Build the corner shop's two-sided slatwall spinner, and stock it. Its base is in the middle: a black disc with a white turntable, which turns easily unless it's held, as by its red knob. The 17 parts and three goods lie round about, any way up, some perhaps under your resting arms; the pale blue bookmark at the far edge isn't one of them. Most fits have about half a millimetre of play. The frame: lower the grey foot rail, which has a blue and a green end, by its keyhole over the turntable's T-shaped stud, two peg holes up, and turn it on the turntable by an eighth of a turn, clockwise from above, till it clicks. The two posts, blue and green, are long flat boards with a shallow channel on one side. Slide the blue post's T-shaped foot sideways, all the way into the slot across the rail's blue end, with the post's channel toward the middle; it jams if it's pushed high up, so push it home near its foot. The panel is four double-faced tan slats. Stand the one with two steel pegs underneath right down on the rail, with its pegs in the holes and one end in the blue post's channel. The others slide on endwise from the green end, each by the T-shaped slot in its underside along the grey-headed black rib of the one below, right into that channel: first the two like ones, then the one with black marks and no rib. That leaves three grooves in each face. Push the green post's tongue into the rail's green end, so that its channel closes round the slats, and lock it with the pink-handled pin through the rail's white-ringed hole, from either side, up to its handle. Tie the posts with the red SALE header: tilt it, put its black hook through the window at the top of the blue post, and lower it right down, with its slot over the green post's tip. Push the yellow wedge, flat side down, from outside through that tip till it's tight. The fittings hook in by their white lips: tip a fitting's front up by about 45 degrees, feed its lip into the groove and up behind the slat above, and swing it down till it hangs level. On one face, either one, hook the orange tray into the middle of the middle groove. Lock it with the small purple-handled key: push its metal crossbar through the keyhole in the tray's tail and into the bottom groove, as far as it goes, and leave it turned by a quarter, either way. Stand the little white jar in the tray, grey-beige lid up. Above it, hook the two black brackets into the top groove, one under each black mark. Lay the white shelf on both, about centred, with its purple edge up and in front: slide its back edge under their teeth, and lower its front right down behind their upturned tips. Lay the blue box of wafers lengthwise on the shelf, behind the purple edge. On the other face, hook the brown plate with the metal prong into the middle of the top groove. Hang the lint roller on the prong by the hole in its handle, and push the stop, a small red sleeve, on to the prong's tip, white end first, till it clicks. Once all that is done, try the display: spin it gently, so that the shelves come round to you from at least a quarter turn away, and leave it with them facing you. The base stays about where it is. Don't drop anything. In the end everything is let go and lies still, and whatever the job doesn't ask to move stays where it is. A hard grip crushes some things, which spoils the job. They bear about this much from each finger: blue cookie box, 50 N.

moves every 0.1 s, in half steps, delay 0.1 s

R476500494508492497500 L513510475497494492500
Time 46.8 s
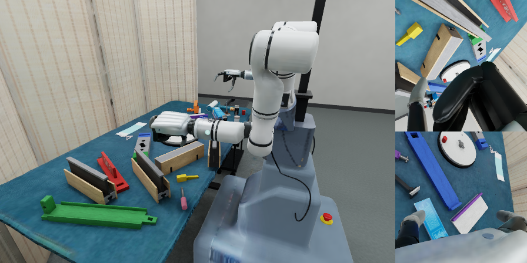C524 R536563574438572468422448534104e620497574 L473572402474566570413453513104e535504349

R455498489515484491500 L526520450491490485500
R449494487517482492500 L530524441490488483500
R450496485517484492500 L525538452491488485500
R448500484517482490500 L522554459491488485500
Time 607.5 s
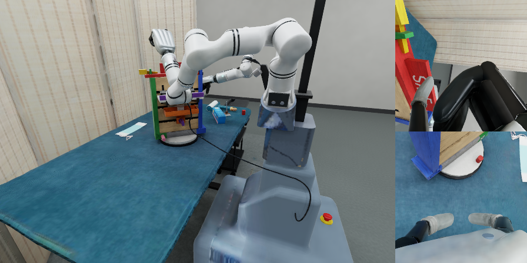C524 R500575551464590475411475538022e572495568 L459503493484523596493403522087e498501403

R531510518522490485513 L504434500484502517500
R531510520519492486508 L503432499486502518500
R533512521521492487515 L502434501487500516500
R537516520521490487514 L500432504484500517500
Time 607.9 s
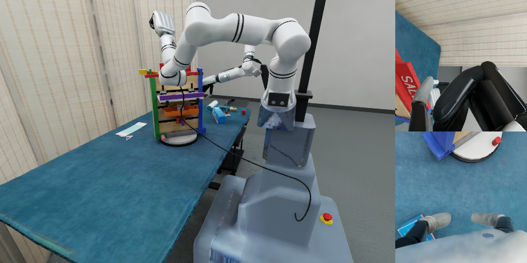C524 R506578555475596487406480529034e572492568 L460490493481530593504405532087e500486399

R536516522521490487509 L500432504487500516500
R542522529523490486516 L498450506483500519500
R549530532527488483515 L499464508479502524500
R538524523518492488509 L498476506486500518500
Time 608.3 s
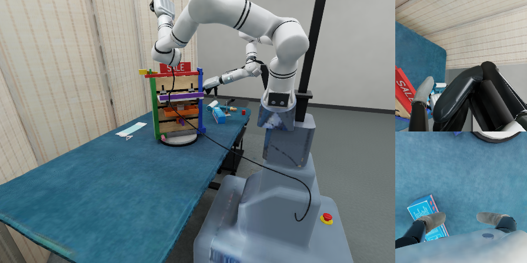C524 R515582560486599502403486518049e572492568 L460478494478538590516411542087e503475398

R534526521518492488516 L497490501494498508500
R539534530527490483515
R531528520517494486509
R526528520518492488505
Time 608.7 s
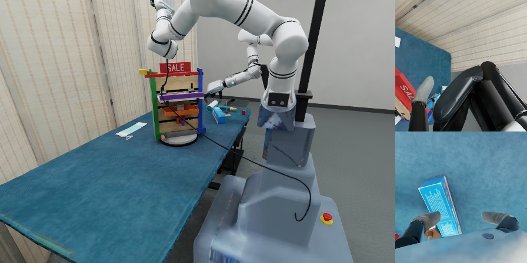C524 R522588565496599517401494510062e572495568 L460476495475541588521414546087e504471398

R528532525526488485505
R523526517516492487505
R516522513516494489500
R515522515520492489500
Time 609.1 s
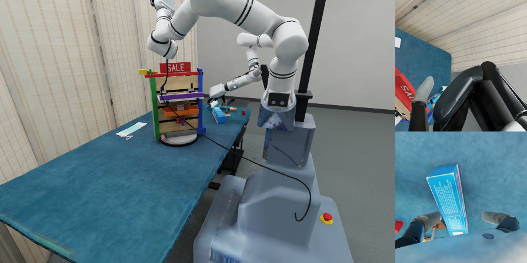C524 R527594569503595530400502504063e570499567 L460476495475541588521414546087e504471398

R514524513516492489500
R508514512512494492500
R505512509511496494500
R504512506509496493500
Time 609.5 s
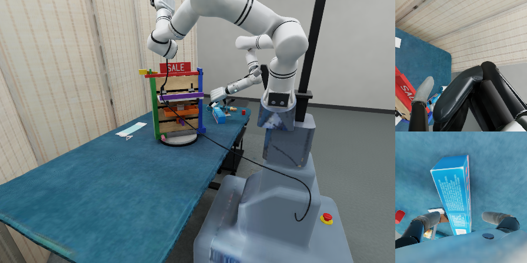C524 R530598571508591540400509499063e568503565 L460476495475541588521414546087e505471397

R506510507509496493500
R504510506511496494500
R504510506511496494500
R503510508509496493500
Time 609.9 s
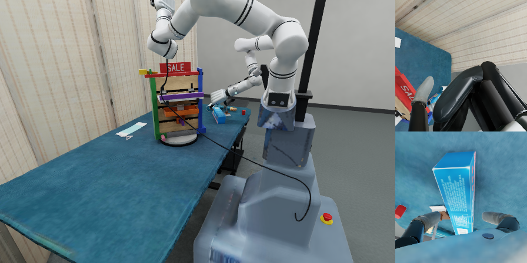C524 R531601573511587547401514497063e566505564 L460476495475541588521414546087e505471397

R501506507506496496500
hold
hold
hold
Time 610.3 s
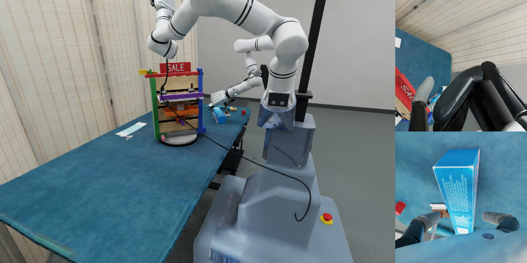C524 R532602574512586550401516496063e566507563 L460476495475541588521414546087e505471397

hold
R502514510
R504526517
R508528517
R503522512
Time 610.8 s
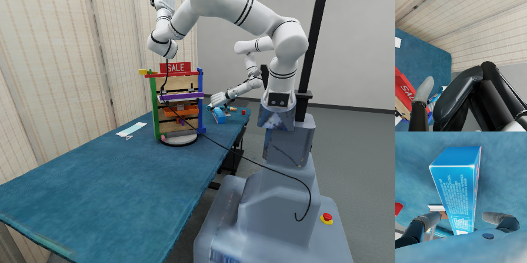C524 R532605576512585551401516495063e566509563 L460476495475541588521414546087e505471397

R504518511
R504516511
R503514508
R502510505
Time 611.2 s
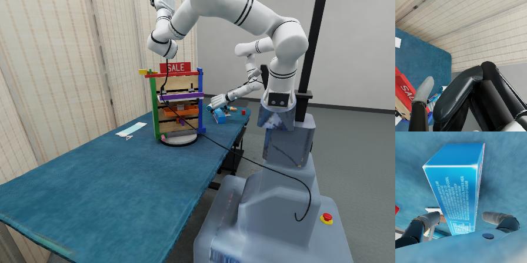C524 R533609578512585551401516495063e567511564 L460476495475541588521414546087e505471397

R502510505
R504512506
R504512506
R503508503500502500460
